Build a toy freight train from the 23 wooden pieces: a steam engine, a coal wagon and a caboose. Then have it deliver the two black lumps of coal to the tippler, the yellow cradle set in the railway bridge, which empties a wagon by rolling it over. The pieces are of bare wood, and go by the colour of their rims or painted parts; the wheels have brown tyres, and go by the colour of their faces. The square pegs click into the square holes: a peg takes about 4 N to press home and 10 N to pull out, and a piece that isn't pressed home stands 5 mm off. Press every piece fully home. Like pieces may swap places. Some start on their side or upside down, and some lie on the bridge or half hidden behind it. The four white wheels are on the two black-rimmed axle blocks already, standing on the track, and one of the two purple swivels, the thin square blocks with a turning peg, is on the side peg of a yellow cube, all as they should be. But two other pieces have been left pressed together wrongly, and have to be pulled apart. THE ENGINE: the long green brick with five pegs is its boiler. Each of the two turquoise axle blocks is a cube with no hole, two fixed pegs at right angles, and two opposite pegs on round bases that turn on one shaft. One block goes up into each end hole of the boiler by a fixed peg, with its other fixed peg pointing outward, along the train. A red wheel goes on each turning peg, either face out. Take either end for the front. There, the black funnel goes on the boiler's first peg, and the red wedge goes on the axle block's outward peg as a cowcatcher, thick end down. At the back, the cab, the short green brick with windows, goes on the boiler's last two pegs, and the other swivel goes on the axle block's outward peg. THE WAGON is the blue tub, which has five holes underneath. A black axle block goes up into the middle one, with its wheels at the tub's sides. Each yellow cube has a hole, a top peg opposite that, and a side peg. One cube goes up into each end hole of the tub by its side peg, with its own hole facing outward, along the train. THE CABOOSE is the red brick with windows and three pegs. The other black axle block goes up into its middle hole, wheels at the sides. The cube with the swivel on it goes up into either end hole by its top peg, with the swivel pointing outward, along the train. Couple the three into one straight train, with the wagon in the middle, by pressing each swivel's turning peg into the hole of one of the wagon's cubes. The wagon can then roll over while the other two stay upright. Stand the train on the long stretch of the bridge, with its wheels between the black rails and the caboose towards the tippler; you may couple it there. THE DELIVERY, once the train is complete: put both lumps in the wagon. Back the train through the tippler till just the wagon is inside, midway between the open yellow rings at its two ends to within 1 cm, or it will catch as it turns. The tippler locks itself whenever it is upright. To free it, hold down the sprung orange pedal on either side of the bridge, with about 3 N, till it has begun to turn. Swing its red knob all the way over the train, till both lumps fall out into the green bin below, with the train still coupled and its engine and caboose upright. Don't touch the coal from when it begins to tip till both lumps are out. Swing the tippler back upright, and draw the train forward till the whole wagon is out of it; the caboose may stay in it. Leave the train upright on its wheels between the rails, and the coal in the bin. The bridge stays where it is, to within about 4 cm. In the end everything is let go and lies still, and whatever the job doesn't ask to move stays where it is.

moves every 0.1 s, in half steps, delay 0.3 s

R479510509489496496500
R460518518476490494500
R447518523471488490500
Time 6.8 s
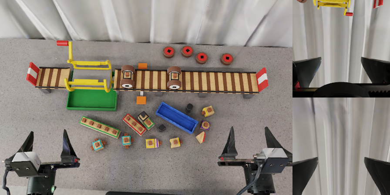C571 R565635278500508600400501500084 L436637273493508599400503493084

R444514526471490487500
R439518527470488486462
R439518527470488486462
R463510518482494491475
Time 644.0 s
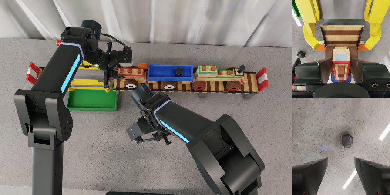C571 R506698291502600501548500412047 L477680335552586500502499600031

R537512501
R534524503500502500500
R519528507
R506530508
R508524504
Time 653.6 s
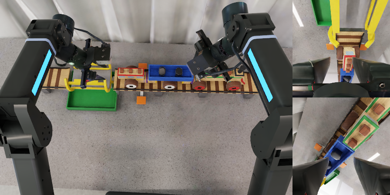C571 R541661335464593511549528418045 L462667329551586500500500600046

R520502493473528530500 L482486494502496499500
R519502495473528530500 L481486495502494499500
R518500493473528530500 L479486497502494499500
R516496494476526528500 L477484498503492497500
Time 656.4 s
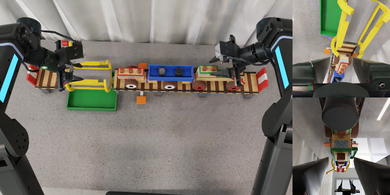C571 R552666335430571502499502400045 L444662327550586510481500598046

R488512502
R480520501
R478520502
R484512506
R489510506
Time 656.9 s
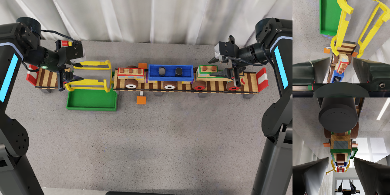C571 R552666335430571501499501400045 L444661327551586510481500598046

R489510506
R488508505
R491506505
R493506504
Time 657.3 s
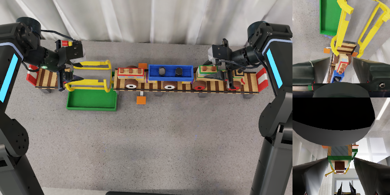C571 R548671335430571501499500400045 L444661327551586510481500598046

R491506505
R493506504
R495502504
hold
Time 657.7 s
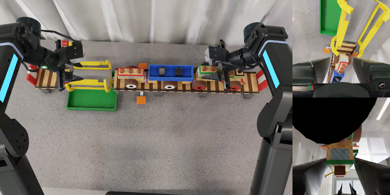C571 R546672335430571501499500400045 L444661327551586510481500598046

R501498504503500500460
R501496504503500500460
R501498502503500500468
R501498502503500500469
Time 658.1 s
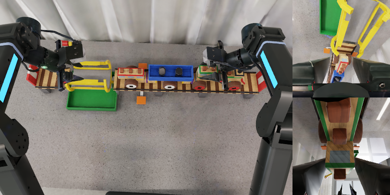C571 R545673335430571501499500400045 L444661327551586510481500598046

R501498502502500499469
R501498502502500499469
hold
hold
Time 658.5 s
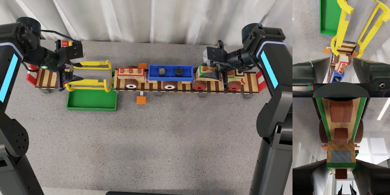C571 R545673335430571501499501400031 L444661327551586510481500598046

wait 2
R490500500
R480500501
R462500501
R446500501
R436500501
R432500502
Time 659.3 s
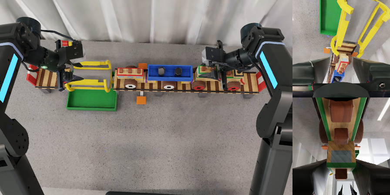C571 R543673335430572502499501400031 L444661327551586510481500598046

R432500502
R432500502
R432500502
R432500502
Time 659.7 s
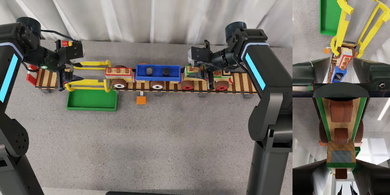C571 R532673335431572501500502400031 L444661327551586510481500598046

R432500502
R430500503500502503490
R432498502
R430498503
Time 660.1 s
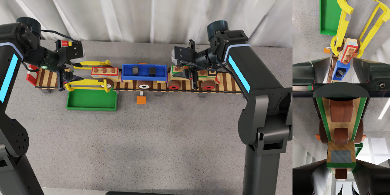C571 R521673336431572502500502400031 L444661327551586510481500598046

R430498503
R430498503
R429502505
R429502505
